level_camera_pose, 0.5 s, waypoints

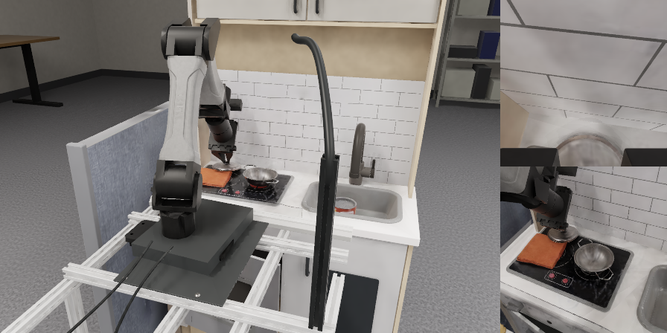R -71 455 1129, 12 71 70, 98 0 -18, 10. Camera 554, 0 39 92, 100 0 0
R482614532512571570598500482010

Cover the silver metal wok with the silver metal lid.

R499598512515563576598498482000
